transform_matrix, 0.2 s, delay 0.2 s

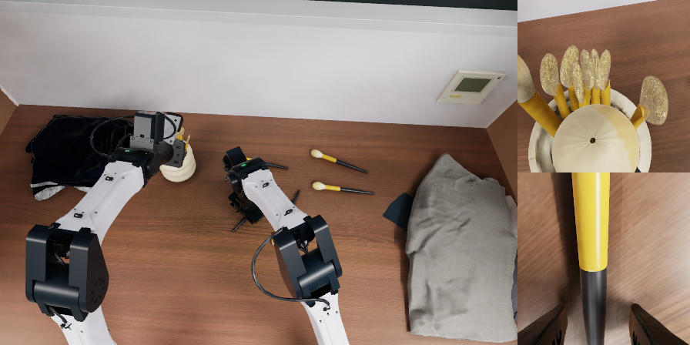R 407 -23 13, 0 0 -100, -65 -76 1, 39. L 542 192 137, 65 -7 -75, -15 -99 -4, 13. Camera 65 -45 903, 47 0 -88, 5 -100 2
right matrix: 0.762 -0.647 -0.003 0.407 -0.647 -0.762 -0.004 -0.023 0.001 0.005 -1.000 0.013; gripper: 0.039
left matrix: 0.742 -0.148 0.654 0.542 -0.139 -0.988 -0.066 0.192 0.656 -0.042 -0.754 0.137; gripper: 0.013

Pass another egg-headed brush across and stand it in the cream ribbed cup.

right gripper: 0.000
left matrix: 0.742 -0.147 0.654 0.539 -0.139 -0.988 -0.066 0.192 0.656 -0.042 -0.754 0.142; gripper: 0.027
